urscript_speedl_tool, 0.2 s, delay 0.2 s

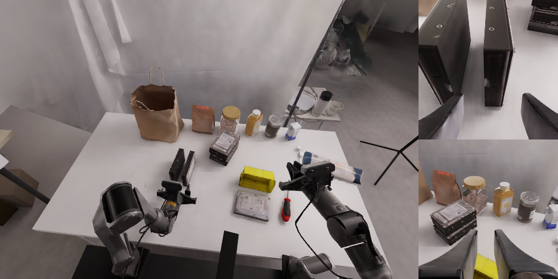R 282 545 347, -20 31 93, 98 0 21, 16. L -104 810 403, 18 46 87, 98 1 -21, 51. Camera 871, 1 77 64, 100 -2 0

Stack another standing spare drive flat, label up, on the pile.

speedl(in_tool([0.000, 0.000, 0.000, 0.00, 0.00, 0.00]), a=5) # right
rq_move(215) # right
speedl(in_tool([0.001, 0.003, 0.124, -0.04, 0.03, 0.02]), a=5) # left
rq_move(128) # left
